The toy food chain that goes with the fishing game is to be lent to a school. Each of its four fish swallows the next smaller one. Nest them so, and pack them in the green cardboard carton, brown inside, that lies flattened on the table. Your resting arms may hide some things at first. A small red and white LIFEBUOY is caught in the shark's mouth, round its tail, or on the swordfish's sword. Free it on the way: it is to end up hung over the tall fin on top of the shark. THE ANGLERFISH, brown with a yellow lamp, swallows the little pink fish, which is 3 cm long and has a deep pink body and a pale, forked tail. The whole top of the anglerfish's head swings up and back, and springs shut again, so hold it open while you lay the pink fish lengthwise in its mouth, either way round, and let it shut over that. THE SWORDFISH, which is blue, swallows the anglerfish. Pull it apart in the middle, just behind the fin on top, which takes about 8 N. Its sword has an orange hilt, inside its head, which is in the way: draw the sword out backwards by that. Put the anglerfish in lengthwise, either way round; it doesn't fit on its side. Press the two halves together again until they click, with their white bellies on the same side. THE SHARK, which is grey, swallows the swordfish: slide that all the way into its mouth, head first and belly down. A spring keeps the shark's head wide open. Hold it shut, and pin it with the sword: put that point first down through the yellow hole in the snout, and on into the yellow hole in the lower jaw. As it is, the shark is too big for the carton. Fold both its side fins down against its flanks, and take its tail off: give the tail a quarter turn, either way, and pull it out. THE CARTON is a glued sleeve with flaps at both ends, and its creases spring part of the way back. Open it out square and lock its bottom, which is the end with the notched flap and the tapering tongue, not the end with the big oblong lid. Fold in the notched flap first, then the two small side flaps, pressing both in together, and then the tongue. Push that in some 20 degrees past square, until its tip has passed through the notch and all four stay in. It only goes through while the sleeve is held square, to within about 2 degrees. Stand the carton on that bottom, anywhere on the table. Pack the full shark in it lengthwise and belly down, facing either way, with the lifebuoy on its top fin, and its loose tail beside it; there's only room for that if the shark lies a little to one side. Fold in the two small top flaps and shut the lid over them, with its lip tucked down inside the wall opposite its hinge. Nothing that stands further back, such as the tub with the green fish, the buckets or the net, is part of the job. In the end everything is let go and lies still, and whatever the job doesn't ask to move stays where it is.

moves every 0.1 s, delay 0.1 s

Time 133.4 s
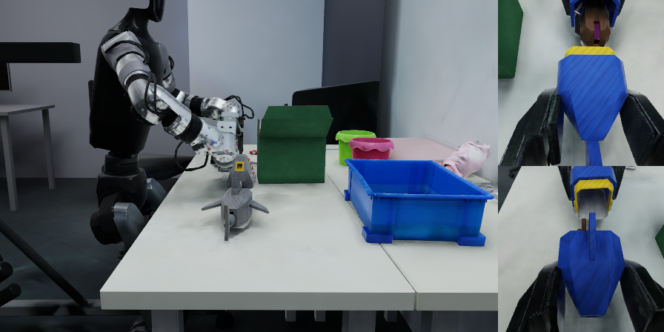C512 R486560531496545589600504502041e454514470 L486558549501562422400500498041e443522602

hold
L497504497499500501490
L494509495499500502490
L495509489
L497507487
L500504489
L500502490
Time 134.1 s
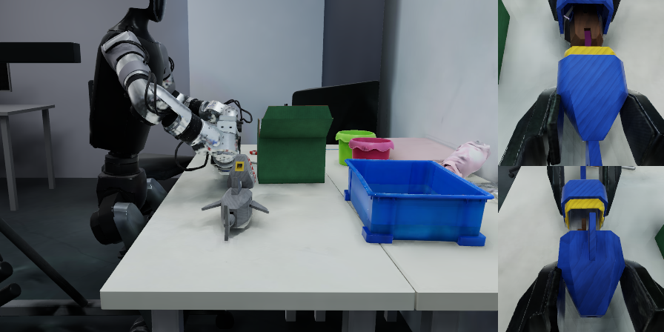C512 R486560531496545589600504502041e454514470 L484560545499561421400497499041e443524600

L501501491
L501501491
L501501492
L500501494
L501499494
